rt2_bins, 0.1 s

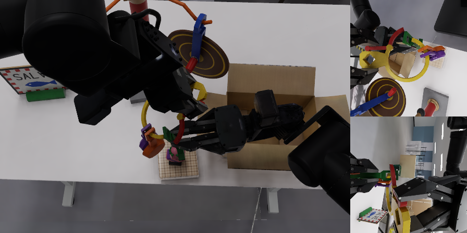R 362 47 248, -24 97 -5, 96 25 9, 12. L 411 25 332, 21 -47 -86, 91 40 0, 45. Camera 137 33 861, 40 4 -91, 9 -100 0

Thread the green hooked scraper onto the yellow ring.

0 127 128 127 131 126 127 255 128 128 128 128 128 128 255
